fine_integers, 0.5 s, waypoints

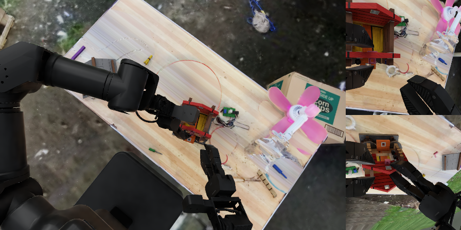R 421 -98 247, 50 60 -62, 70 13 70, 26. L 448 -5 196, 17 -48 -86, -94 -33 0, 37. Camera 342 -12 985, 14 11 -98, 62 -78 0
42059,-9832,24744,15138,22860,13179,2609,44833,-474,19645,22611,-15954,6120,3733

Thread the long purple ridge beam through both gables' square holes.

39718,-5897,23472,11889,22597,16469,2602,44287,1663,24008,22570,-15943,6291,3858
